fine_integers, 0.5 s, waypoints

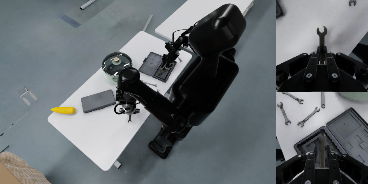R 348 -241 86, 20 49 -85, 92 -38 0, 24. L 286 221 66, 9 -11 -99, -78 -63 -1, 12. Camera -53 507 1113, 34 -37 -86, -75 -66 -1
34850,-24058,8636,-22978,-15326,-6564,2386,28561,22085,6637,27748,-13335,2043,1231

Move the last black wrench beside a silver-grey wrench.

34959,-23999,8700,-22965,-15330,-6592,2480,26827,15211,6652,24559,-18109,1782,0
